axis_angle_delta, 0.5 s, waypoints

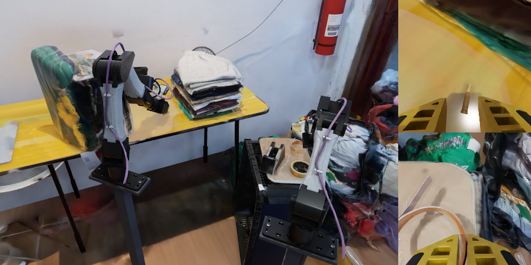R 599 -290 -82, 62 25 -74, 37 -93 -1, 3. L 441 378 44, 79 -3 -61, -6 -100 -2, 24. Camera -568 -247 721, 75 33 -57, 40 -92 0

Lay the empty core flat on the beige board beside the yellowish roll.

right position: 0.7 0.5 0.0; rotation: -0.22 -0.97 0.08 1.4; gripper: 0.0
left position: -0.1 -0.2 -0.1; rotation: -0.51 0.61 -0.60 0.4; gripper: 2.4
